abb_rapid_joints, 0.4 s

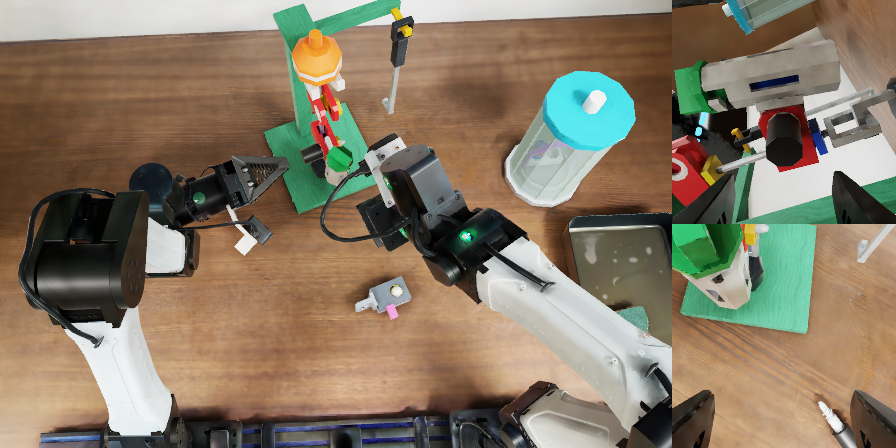R joints 32 76 51 -24 10 0, 322 -78 166, 63 20 -75, 45 -88 15, 68. L joints -2 121 40 84 68 112, 387 82 145, 36 -93 2, 36 12 -92, 49. Camera -1 5 890, 36 0 -93, -4 -100 -1
T_ROB_R: MoveAbsJ [32.3,76.4,50.5,-24.3,10.1,-0.4], vmax, fine, tool0;
T_ROB_R: g_MoveTo 67.6;
T_ROB_L: MoveAbsJ [-2.2,120.6,39.6,83.6,67.5,111.8], vmax, fine, tool0;
T_ROB_L: g_MoveTo 49.1;

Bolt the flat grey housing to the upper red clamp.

T_ROB_R: MoveAbsJ [24.6,82.6,60.7,-39.8,2.1,-21.5], vmax, fine, tool0;
T_ROB_R: g_MoveTo 67.7;
T_ROB_L: g_MoveTo 50.2;
